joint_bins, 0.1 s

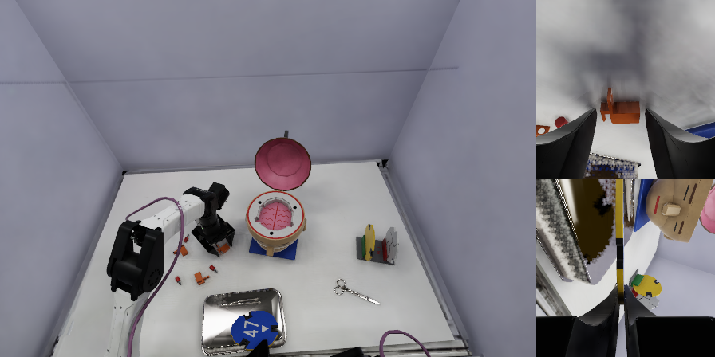R joints 105 116 71 -70 62 28, 72 -25 99, 90 4 -44, 44 2 90, 5. L joints -23 133 105 -61 -1 -65, 384 107 15, 0 0 -100, 67 -75 0, 53. Camera -46 -53 878, 65 -1 -76, -4 -100 -2

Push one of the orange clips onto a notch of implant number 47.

128 128 128 128 128 128 0 128 128 128 128 128 128 159
